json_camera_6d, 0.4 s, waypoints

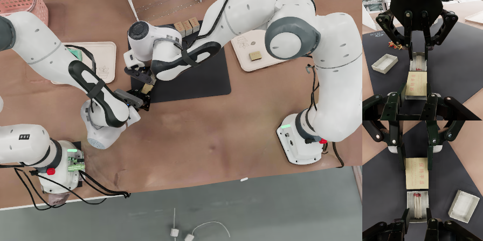R -128 -211 1095, 2 23 97, -90 -43 12, 32. L -167 -132 1087, 40 -63 67, 89 44 -12, 37. Camera 1040, -1 -25 -97
{"right": {"position": [-0.128, -0.211, 1.095], "rotation": [-0.444, 0.874, -0.195, -0.896, -0.428, 0.121], "gripper": 0.032}, "left": {"position": [-0.167, -0.132, 1.087], "rotation": [0.216, -0.645, -0.733, 0.891, 0.437, -0.123], "gripper": 0.037}}

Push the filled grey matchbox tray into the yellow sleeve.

{"right": {"position": [-0.130, -0.205, 1.094], "rotation": [-0.453, 0.868, -0.205, -0.891, -0.438, 0.116], "gripper": 0.032}, "left": {"position": [-0.167, -0.132, 1.086], "rotation": [0.213, -0.652, -0.727, 0.895, 0.429, -0.122], "gripper": 0.037}}
